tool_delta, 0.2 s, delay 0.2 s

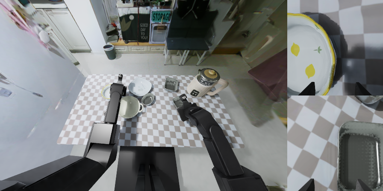R 227 505 199, -10 80 59, 90 -18 39, 41. L -192 538 348, -25 86 45, 96 29 -2, 40. Base. Camera 615, -1 87 50, 100 1 0

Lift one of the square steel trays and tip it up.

R500500500500500500499 L501502542500490500494 B500500500
